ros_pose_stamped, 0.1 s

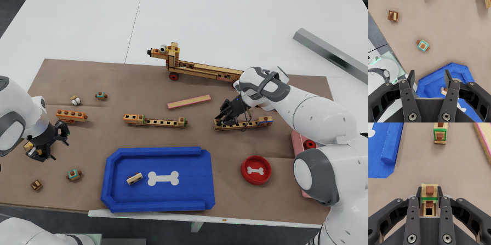R 566 -144 55, -21 60 -77, 98 17 -14, 31. L 299 430 233, -1 0 -100, 90 -44 -1, 57. Camera 0 -1 975, 51 1 -86, 6 -100 2
right_pose: {position: {x: 0.5659, y: -0.1441, z: 0.0554}, orientation: {x: -0.621, y: -0.705, z: -0.166, w: 0.298}}
right_gripper: {position: 0.0314}
left_pose: {position: {x: 0.2989, y: 0.4296, z: 0.2326}, orientation: {x: -0.847, y: -0.531, z: 0.003, w: 0.004}}
left_gripper: {position: 0.0575}

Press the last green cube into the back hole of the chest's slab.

right_pose: {position: {x: 0.5562, y: -0.1528, z: 0.0511}, orientation: {x: -0.606, y: -0.711, z: -0.210, w: 0.291}}
right_gripper: {position: 0.0003}
left_gripper: {position: 0.0576}
